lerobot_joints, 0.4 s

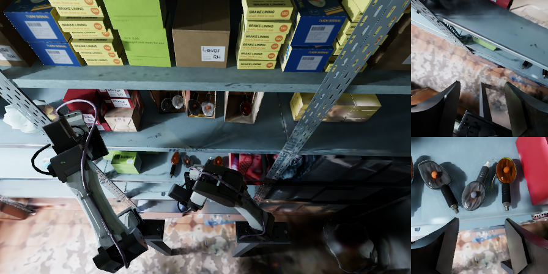R joints 69 126 46 13 65 58, 250 6 124, 91 -17 -39, -14 -98 11, 62. L joints 36 56 76 -64 9 8, 201 369 472, 67 29 -68, 41 -91 1, 59. Camera -163 -20 1143, 54 1 -84, 2 -100 1
{"right_j1.pos": 68.8, "right_j2.pos": 125.5, "right_j3.pos": 46.0, "right_j4.pos": 12.8, "right_j5.pos": 65.0, "right_j6.pos": 57.5, "right_grip.pos": 71, "left_j1.pos": 35.7, "left_j2.pos": 56.0, "left_j3.pos": 76.2, "left_j4.pos": -63.9, "left_j5.pos": 8.6, "left_j6.pos": 7.7, "left_grip.pos": 68}

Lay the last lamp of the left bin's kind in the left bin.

{"right_j1.pos": 63.7, "right_j2.pos": 140.7, "right_j3.pos": 54.2, "right_j4.pos": 27.7, "right_j5.pos": 68.9, "right_j6.pos": 56.5, "right_grip.pos": 71, "left_j1.pos": 35.7, "left_j2.pos": 56.0, "left_j3.pos": 76.2, "left_j4.pos": -63.9, "left_j5.pos": 8.6, "left_j6.pos": 7.7, "left_grip.pos": 68}
